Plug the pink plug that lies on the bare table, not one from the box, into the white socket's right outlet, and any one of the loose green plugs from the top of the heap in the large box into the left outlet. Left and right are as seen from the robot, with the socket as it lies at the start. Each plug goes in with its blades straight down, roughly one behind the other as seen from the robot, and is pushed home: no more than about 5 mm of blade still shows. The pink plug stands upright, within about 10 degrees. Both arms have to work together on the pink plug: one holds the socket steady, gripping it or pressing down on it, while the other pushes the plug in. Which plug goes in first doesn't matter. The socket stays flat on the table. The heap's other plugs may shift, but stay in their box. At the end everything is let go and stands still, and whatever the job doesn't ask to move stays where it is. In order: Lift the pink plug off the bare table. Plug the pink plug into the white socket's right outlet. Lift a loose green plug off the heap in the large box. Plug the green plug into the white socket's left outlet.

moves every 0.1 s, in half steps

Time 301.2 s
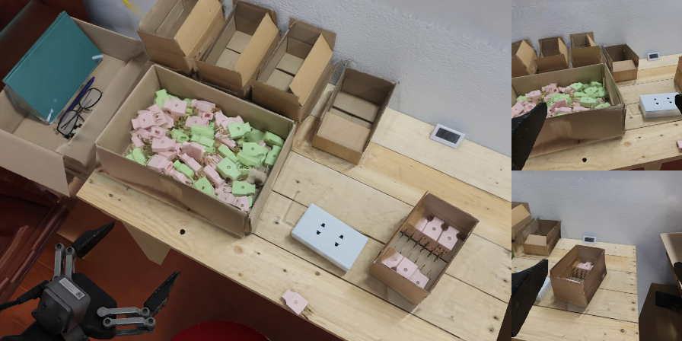C565 R563646253533522592594498467101e510626098 L471652298558527577580499440100e364621175

R491512508492494498460
R480524517486486497460
R469528526480480494460e571506508
R466538528474478493461e583510517
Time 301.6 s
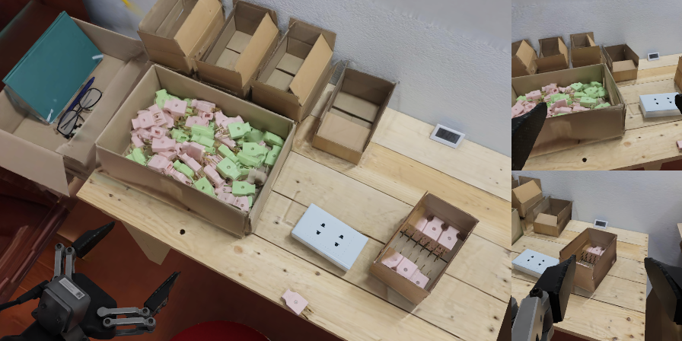C565 R559652256524533591597492477054e518627100 L471652298558527577580499440100e364621175

R462536533474476493473
R461536536474474493485
R463538535474474493500
R465538534473476491500
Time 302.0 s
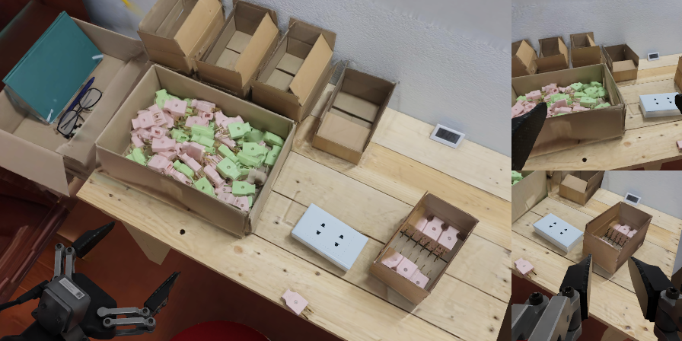C565 R551661262510551586599485498033e537629108 L471652298558527577580499440100e364621175

R463540535473476491500
R462538538474474493500e695446579
R464540537472474494500e769376611
R470552528468472487500e742354644
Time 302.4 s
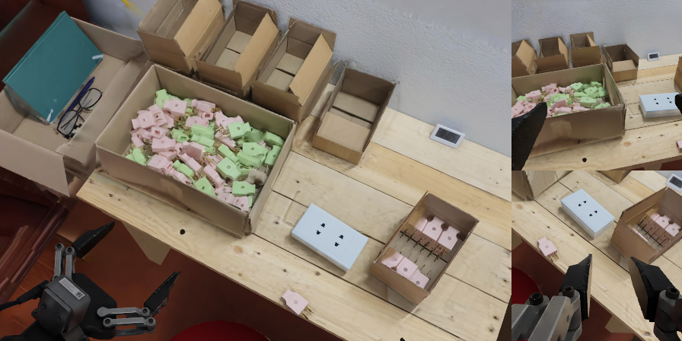C565 R542669269497566575597484518033e570618126 L471652298558527577580499440100e364621175

R472554527467472485500e667368662
R471550530468472487500e613384667
R474546535471472487500e579390672
R479544539471472487500e548394672
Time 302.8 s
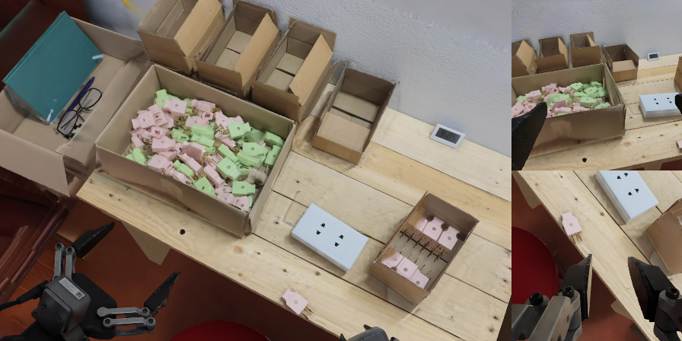C565 R534678273489580560592485537033e593598154 L471652298558527577580499440100e364621175

R479542539473472486500
R481540538473474486500
R477544535472476489500e475412661
R484540536475478487500
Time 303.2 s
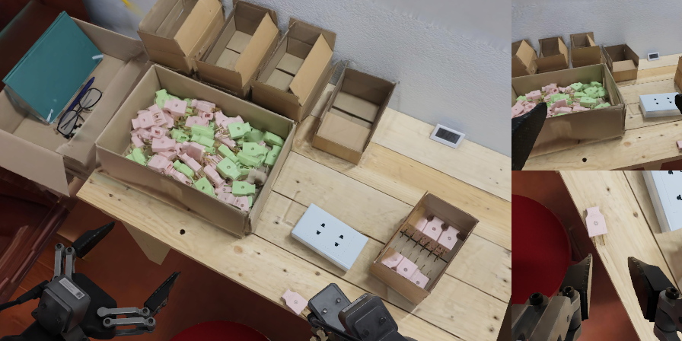C565 R525688280484592536580491559033e592580190 L471652298558527577580499440100e364621175

R501524528485486491500
R497520521487490494500
R492524517485490495500e461462574
R487520520488488496500e457462574
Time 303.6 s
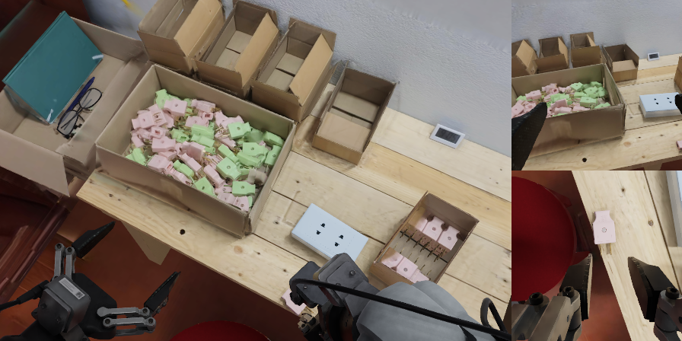C565 R522693283484596524574495567033e584573206 L471652298558527577580499440100e364621175

R500516519491490494500
R505510511495496496500
R499508510496496498500e474472535
R495510508493496497500e465464543
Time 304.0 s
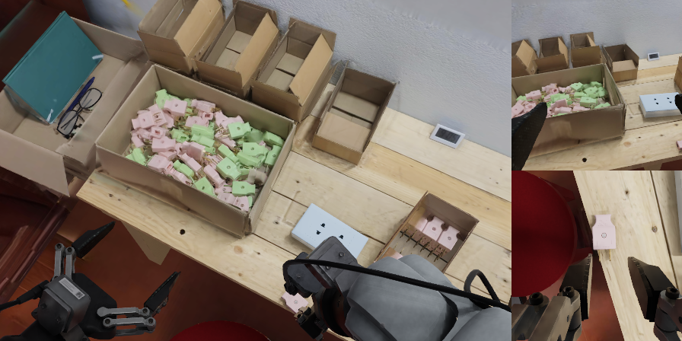C565 R521696285485597519571497570033e579569214 L471652298558527577580499440100e364621175

R497508511492494495500
R499508510493494497500
R499510510496496498500
R498508508496496498500e463470535
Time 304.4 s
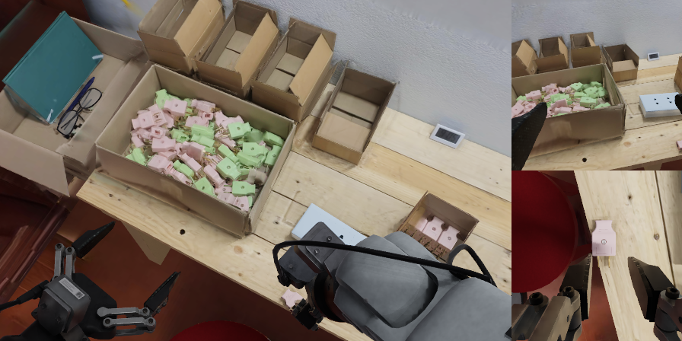C565 R520697286485598514569500573033e573566220 L471652298558527577580499440100e364621175

R498504504e469468529
R509500504
R507500503
hold
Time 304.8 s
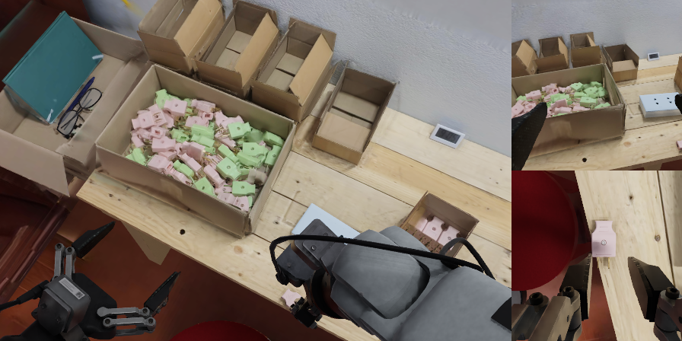C565 R520698287487598513568499573033e570563223 L471652298558527577580499440100e364621175

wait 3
R497514499
R494528499
R494536494
R496532498e481508514
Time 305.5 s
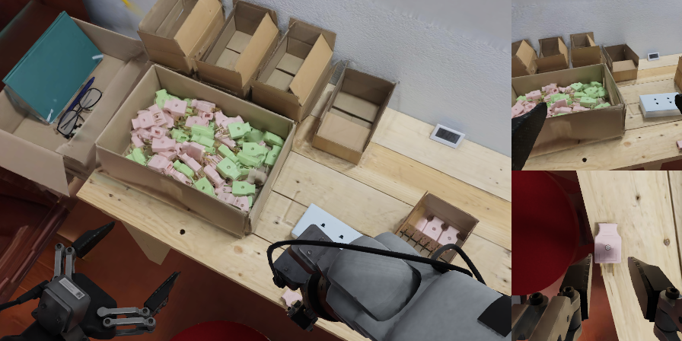C565 R519703287486598513568500573033e569566224 L471652298558527577580499440100e364621175

R498526501e481502514
R503514501
R504512502
R500514500
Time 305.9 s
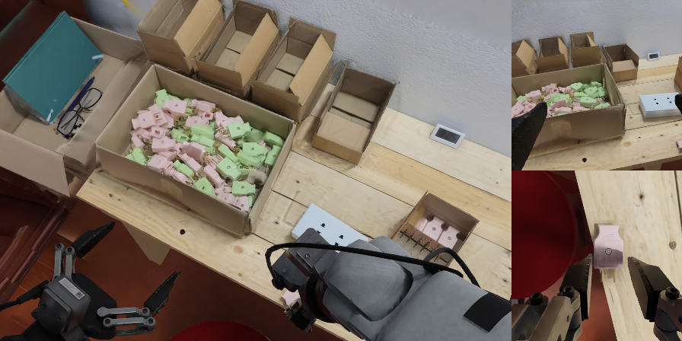C565 R519706287486598513568499573033e566567226 L471652298558527577580499440100e364621175

R497516499
R500510500
R500510500
R501514502e488502507
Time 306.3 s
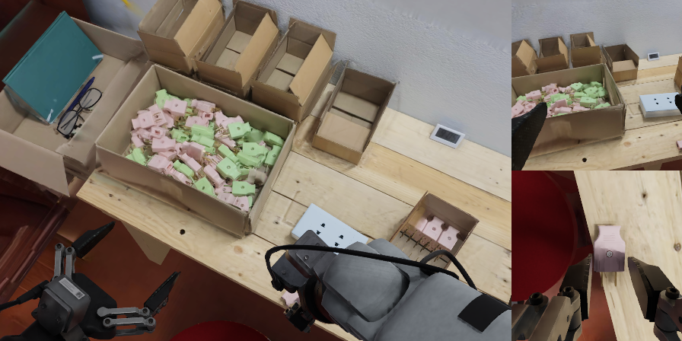C565 R519708287486598513568500573033e565568226 L471652298558527577580499440100e364621175

R498512501e489500509
R502506499
R501500502500500500467
R500500500500500500467
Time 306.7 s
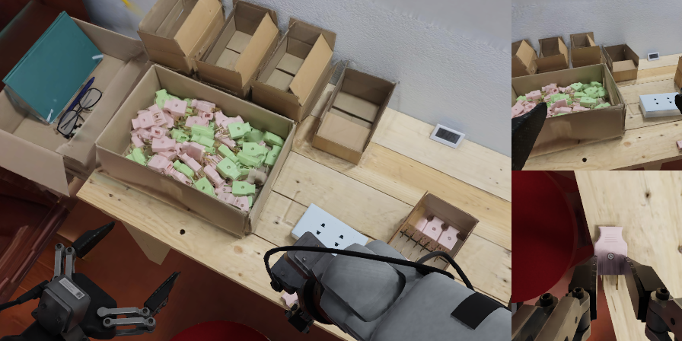C565 R519709287486598513568500573024e564568227 L471652298558527577580499440100e364621175

R500500500500500500476
R500500500500500500476
R500500500500500500476
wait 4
R500482500 L518502503494506501460
R502464499503500501490 L538506507485514502460
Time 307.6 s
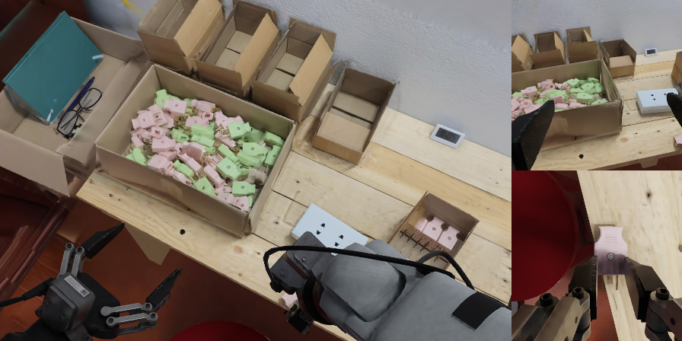C565 R518707287486598513568499574024e565567227 L473654298560531574578497438081e364622178

R509450506509502504490 L556500515480520503460
R511446507513502506490 L563498518479522504460
R515448512521504511490 L569496521479524504464
R516450518527504514490 L572500521476524503477
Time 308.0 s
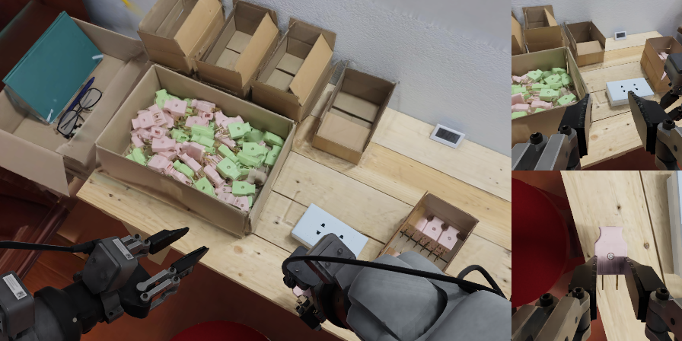C565 R522697290481595526570494571024e574561220 L486656300570545556567486427029e367628196

R524456516530506514490 L572500521474524504491e519520637
R521458518533506515490 L572500521475524506500e497486669
R519460516534506517490 L570504525478524507500
R519460516534506517490 L570508522478526507500
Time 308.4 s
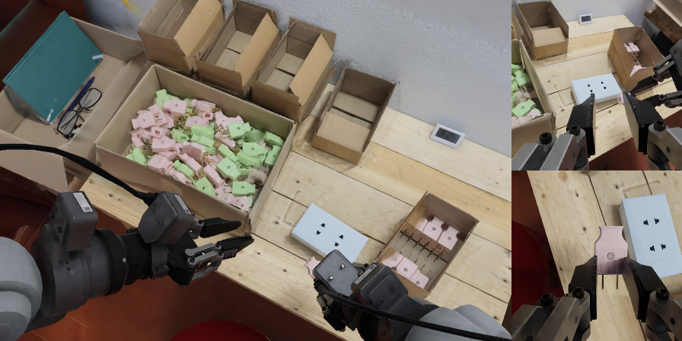C565 R527688295473582550574484565024e585561207 L502657302577556532553472420024e368625228

R523462514534506517490 L566512523476526508500e509412685
R524462516534506517490 L565512525475524509500e528406671
R527464516531508516490 L565514528478524509500
R524466516530506514490 L560512524479524508500
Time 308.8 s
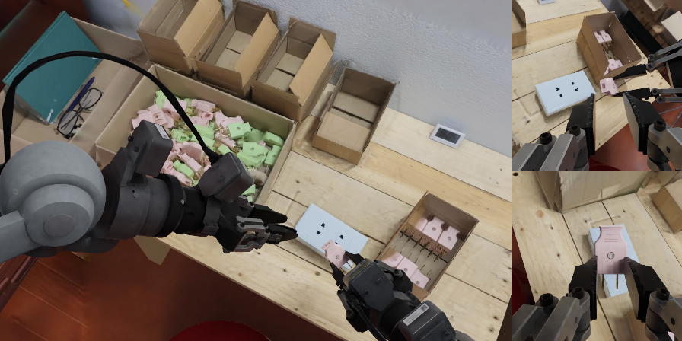C565 R531680299467563570579478557024e591565196 L516659305578562506540458419024e374609259

R514478510520504509490e516526464 L536510520487514506500e542436582
R514486508514504508490e513526471 L529508520490510506500
R513478513517504508490 L531510509486512504500
R519482512516504507490 L533506515488512503500
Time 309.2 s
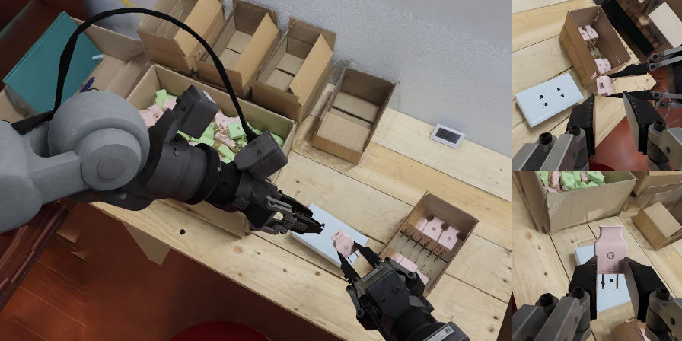C565 R534675302465552578582476552024e593569191 L523660306576564492533450420024e384599273

R514486508513504506490 L523508514490508504500e543452546
R510494505507502503490 L512506511495504503500
R507496503506502501490 L510504508498504504500
R509490506508502502490 L512504504495506503500
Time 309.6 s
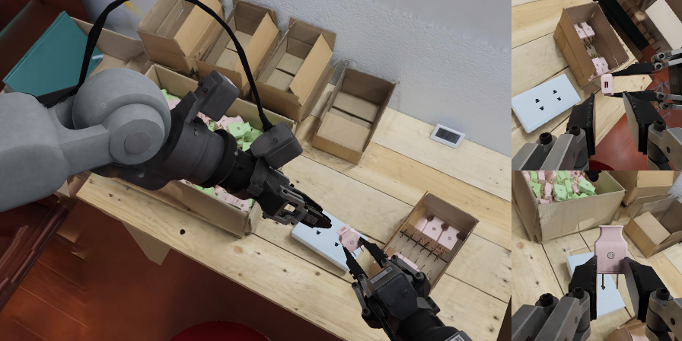C565 R535673303465546582583475550024e594571189 L527661308575565485530447421024e390593279

R509492504507502503490 L517502504494506501500e529468524
R510492505507502503490 L512504509494504501500e526466524
R509490506509502504490 L511504507497504502500
R510492505508502502490 L511504507497504502500
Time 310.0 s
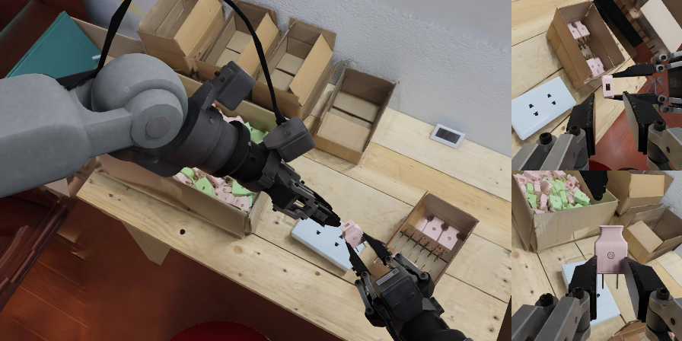C565 R536672304465540584584475547024e594573189 L530661308574565480528444422024e395589282

R508498502 L508502502
R504498502 L502502503e508482509
Le504482507
hold
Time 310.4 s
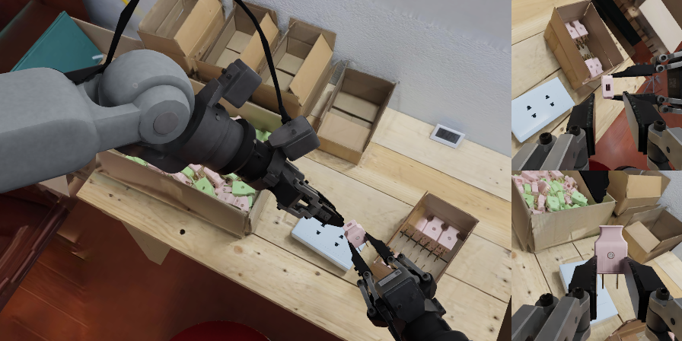C565 R536672304465540585584474547024e594573188 L530661309573565479528444422024e397587284

hold
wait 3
L505508497
L512516493
L520524487
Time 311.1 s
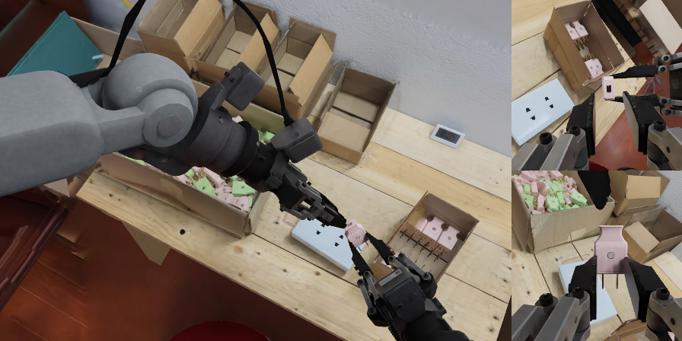C565 R537671304465540585584474547024e594573188 L532663308573565479527444422024e398587284

L520526487e525482513
L514518492e521470515
L506516499
L509512499
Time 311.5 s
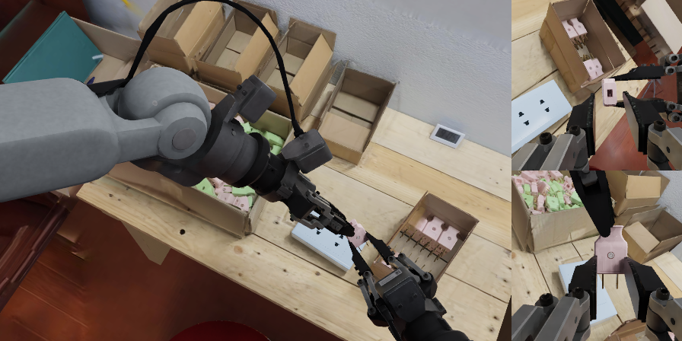C565 R537671304465540585584474547024e594573188 L535666307573565479528444422024e402584286

L511512495
L510512496e518478510
L510512496e519472512
L505514497
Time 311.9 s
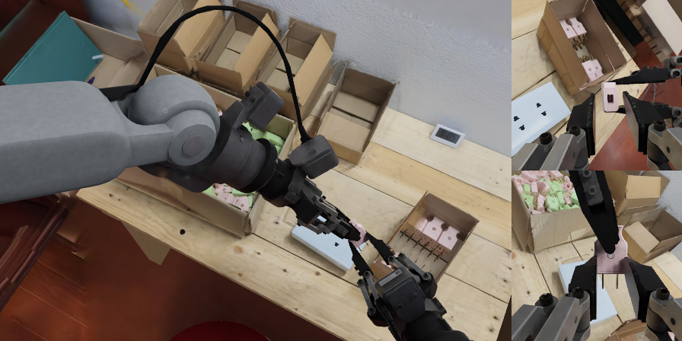C565 R537671304465540585584474547024e594573188 L537668306573565479528444422024e405582287

L508510497
L505506497
L503504498e511480507
L502502499501500497476e509480506
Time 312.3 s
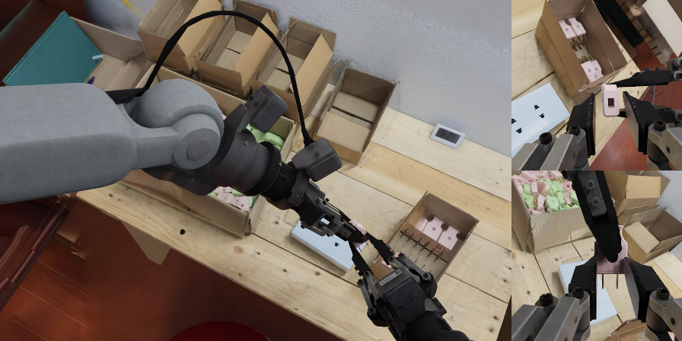C565 R537671304465540585584474547024e594573188 L538669306574564479527443422018e407581288

L498502501502502499476
L499502498501502502487
L499502498501500502489
L500502500500500500489
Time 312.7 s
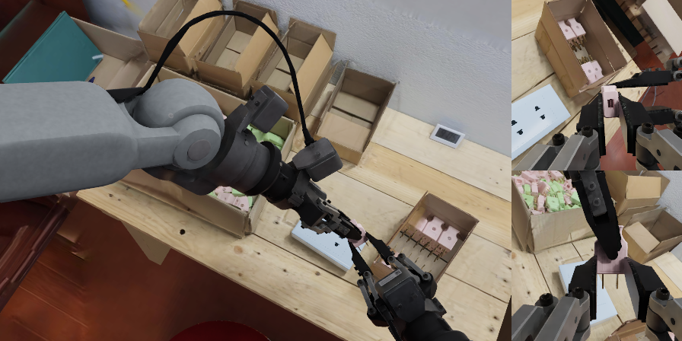C565 R537671304465539585584474547024e594573188 L538669305574564479527444422012e407580288

L500502500500500500489
hold
hold
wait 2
R500500500500500500514
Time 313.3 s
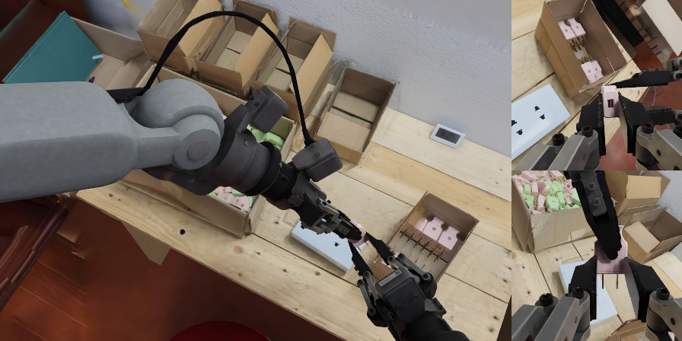C565 R537671304465540585584474547025e594573188 L538669305574564479527444422012e408580288

R500500500500500500513
R500500500500500500511
L502496499
L502496499
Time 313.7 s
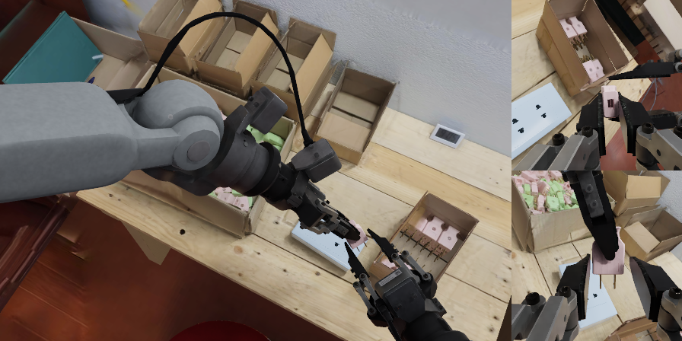C565 R537671304465540585584474547036e594573188 L538670306574565479527444422012e408579288

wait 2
R506494487
R512490474501502502500
R510500470500508504500 L499504503500496504490
R503510470499512506500 L500510504504492510490e510480505
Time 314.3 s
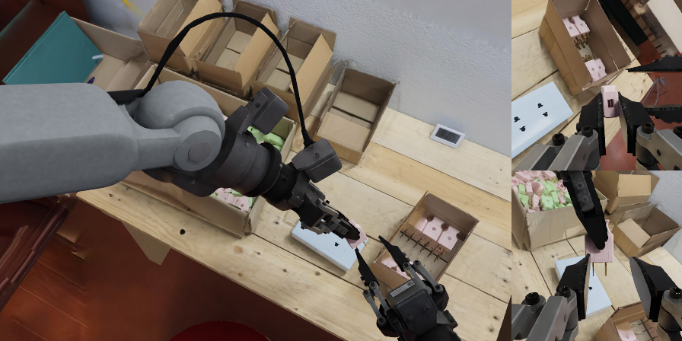C565 R540670300469538587587475542036e595573185 L538670306573566482531445422012e408579288

R492530479497516511463 L501516506507488515490e514474508
R491544489497522514463 L500524504510486520490
R485554495498526515475 L501528502510482524490
R486554500500528514494e480570505 L501530502511480526490
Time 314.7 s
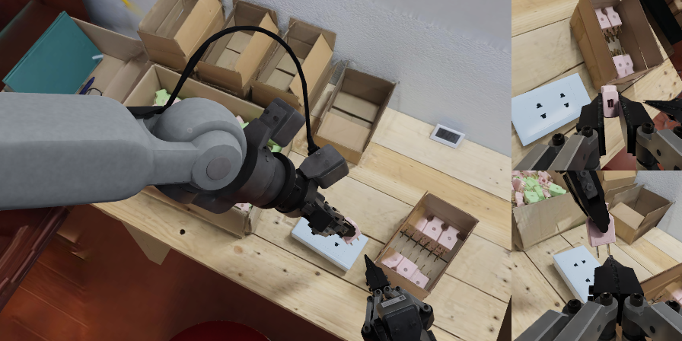C565 R540678299481537591595483526000e593581185 L537676309562578496549457424012e412576289

R486558500498528515500e478576502 L506526501511482526490
R488556500498528515500 L506526506511480526490e555484506
R487554501498528515500 L507526507511480526490e563484503
R487556501498528515500 L501530509512482528490
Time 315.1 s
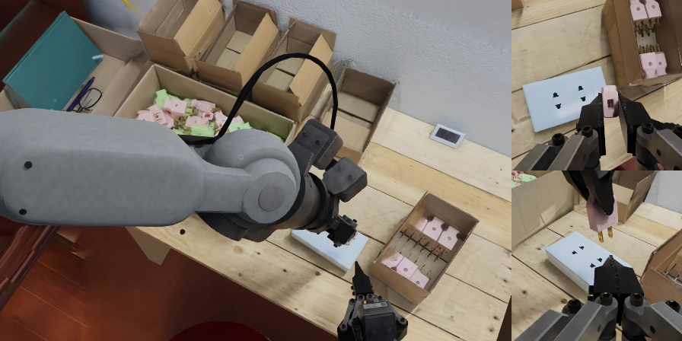C565 R538689300497537593600494505000e588595187 L537682311545588511567475430012e422574290

R489554505498524513500e464572499 L500532512511480526490
R493548507499520510500e468566490 L502530511512480523490
R500530504500514507500 L500520504507486515490
R501520509500506504500 L499520503505490511490
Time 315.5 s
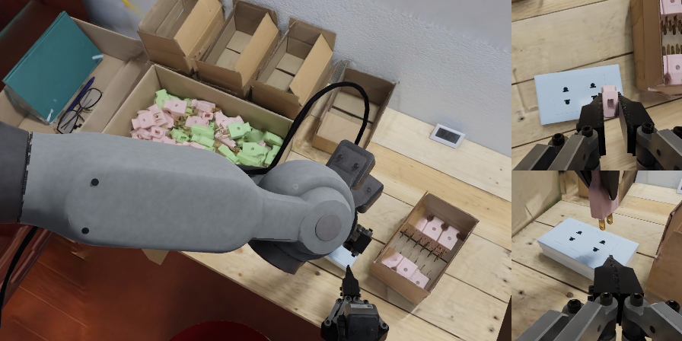C565 R537697301506537593600500493000e582606187 L537687312530593522578489438012e434576289

R506518513501504502500 L497522511506490513490
R504518514499504503500 L502522503505492511490
R499516510e488524489 L499518503503494508490
R502510511e491524485 L496516505501496506490
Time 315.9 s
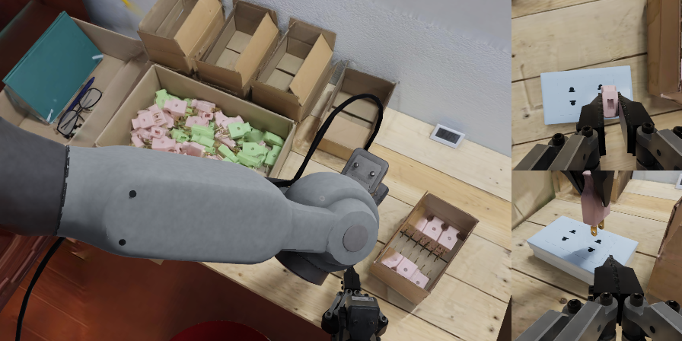C565 R538700304508537592600502491000e580609187 L538690313523594526581496442012e439578287

R505512508 L496516505
R508510509 L498518501502496503490
R502508511 L497518502502496503490
R497506507 L499512498
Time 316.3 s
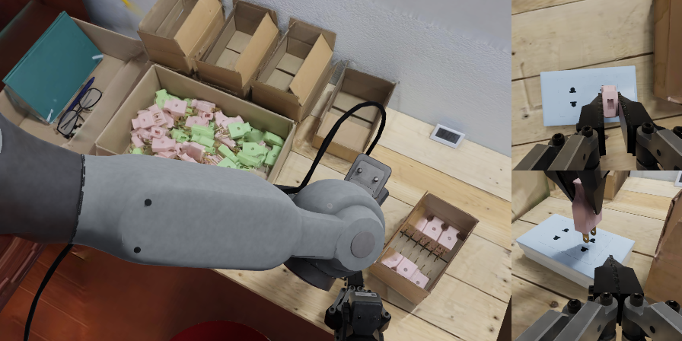C565 R540702305508537592600501491000e579610186 L538693313521594527582498443012e442580286

R497504502e495512492 L497506502
R496502500e496510490 L498504501e498512497
Le498512497
hold
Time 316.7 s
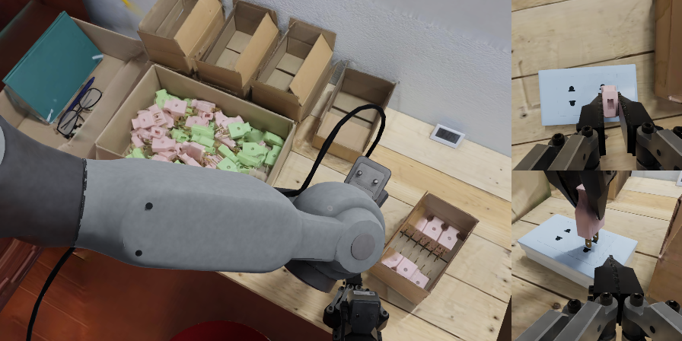C565 R539702306508537592600502491000e578612186 L538694313520594527582498443012e441581286

L498498504
L498498504
hold
hold
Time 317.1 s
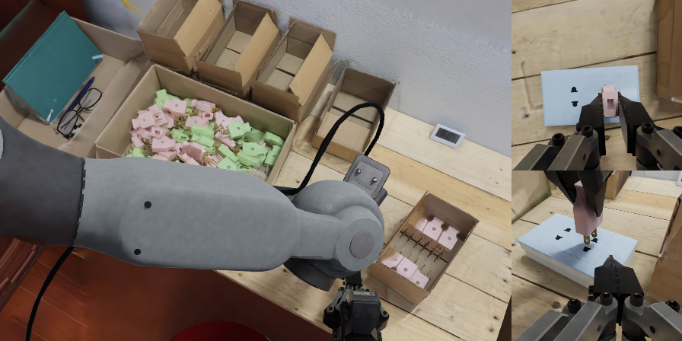C565 R539702306508537592600502491000e578612185 L537693314520594527582499443012e441581286

hold
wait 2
R501506502 L498502501
R500512504 L499504503499500503490
R500512504 L499504503
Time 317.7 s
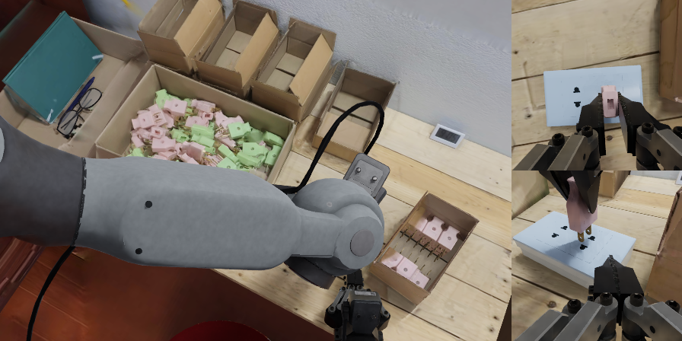C565 R540703306508537593600501491000e578612185 L537694314519594527582499443012e441581286

R497510502 L501504502
R496512498e491516489 L500506500
R497514495e490518487 L501504497
R499516494 L502502496
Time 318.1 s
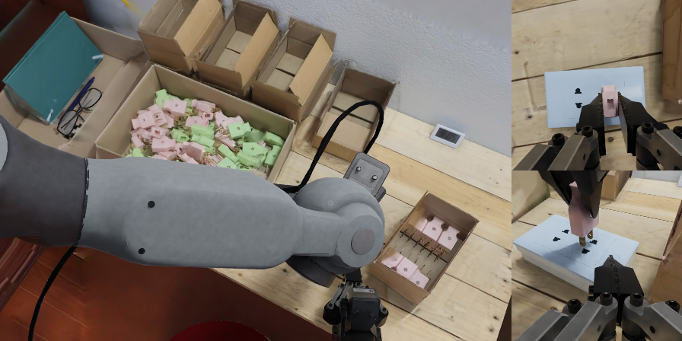C565 R539703307508536593600502491000e577614185 L537694315519594527583500444012e442581286

R499516494
R499516491
R499516491
R499516491
R499516491
R499516491
R499516491
R499516491
R499516491
R499516491
R499516491
R499516491
R498516489
R498514489 L500502500
R498512489 L502504499499498498490
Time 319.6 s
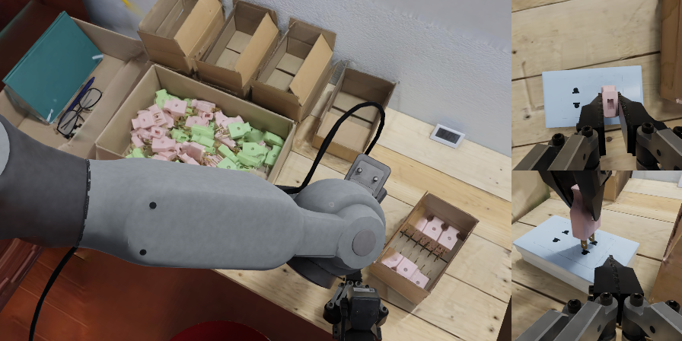C565 R539703308508536593600502491000e577614184 L537695314519594527583499444012e442582286

R498512489
R496512490 L500502500
R497512492
R497512492e495510489 L501500502
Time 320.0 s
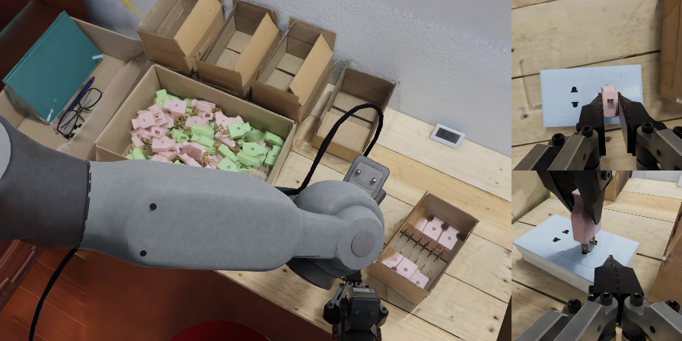C565 R539703307508536593600502491000e577615184 L537695314519594527583499444012e442582286

R497512492e495512489 L500502500
R499512491
R499512491 L500504500
R499512491
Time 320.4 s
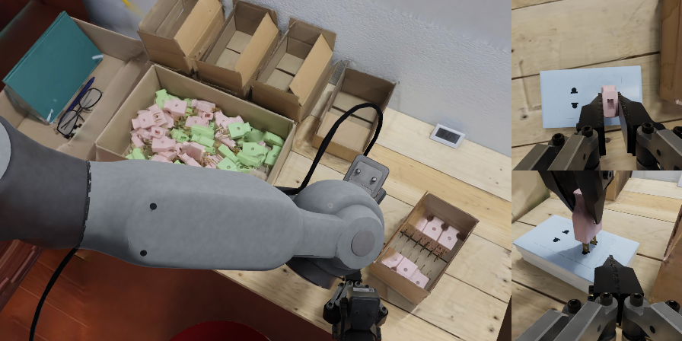C565 R539703307508536593600502491000e576615183 L537695314520594527583498444012e442582286

R499512491 L499504498
R499512491 L499504498
R499512491 L499504498
R499512491 L499504498
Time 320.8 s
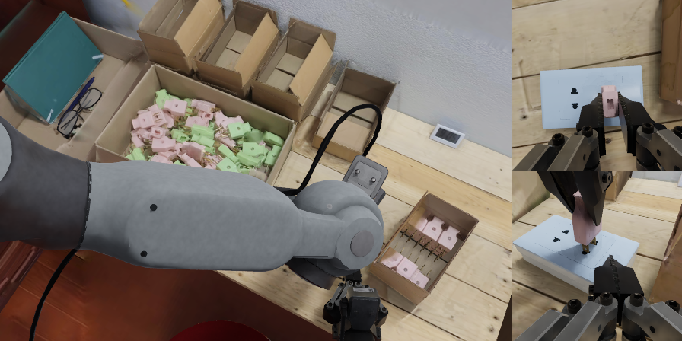C565 R539703307508536593600502491000e576615183 L537696314520594527583499444012e442582285

R499512491 Le496512498
R499512491 Le496512498
R499512491
R499512491
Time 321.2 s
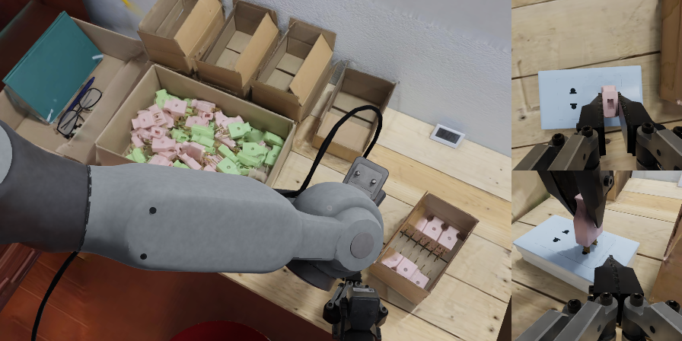C565 R539703307508536593600502491000e576615183 L537696314520594527583499444012e442584285

R499512491
R499512491
R499512491
R500512493
R500512493
R499512491
R499512491
R500512493
R500512493
R499510491 L500506500
R499508491 L500512500
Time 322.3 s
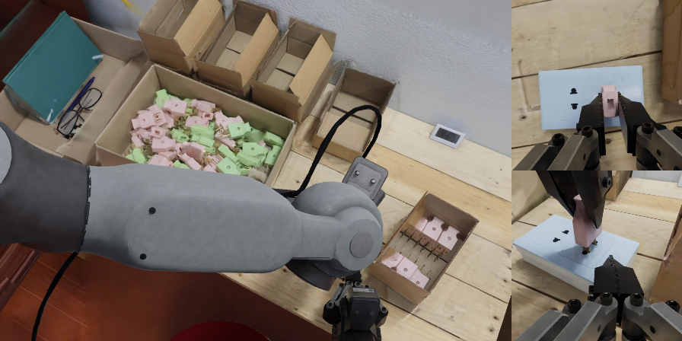C565 R539703307508536593600502491000e576615183 L537697314519594527583499444012e442584285

R500508493 L500512500
R499508494 L503510501
R501508494 L503512501
R501508494 L503510501
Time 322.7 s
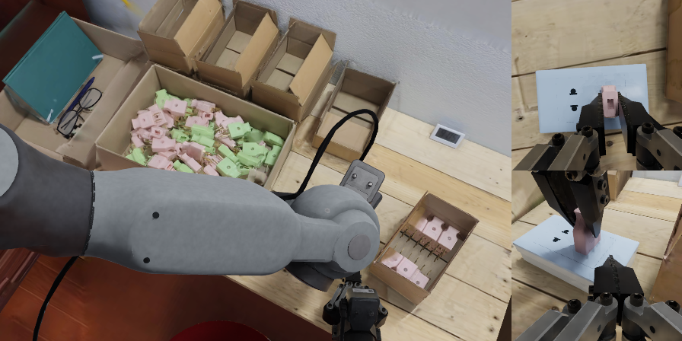C565 R539703307508536593600502491000e577615183 L537699314519594527583499444012e442585285

R501508494 L503506501
R501508494 L503504501
R501508494e496508490 L502502499
R501508494e496508490
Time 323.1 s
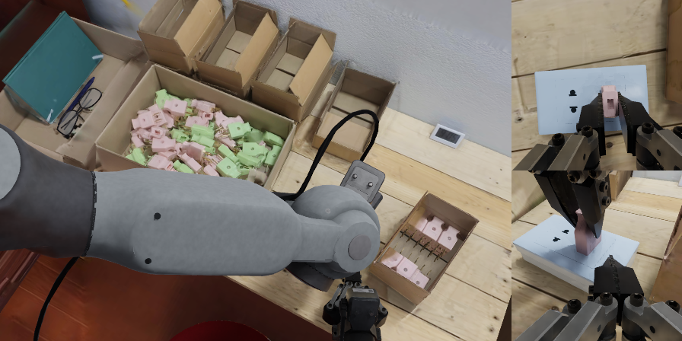C565 R539703307508536593600502491000e577616182 L537699314519594527583499444012e442586284

R501508494
R501508494
R501508494
R501508494
R501508494
R500508496
R501508494
R501508494
R501508494
R501508494
R501508494 L502502499500502500514
R501508494 L502502499500502500513
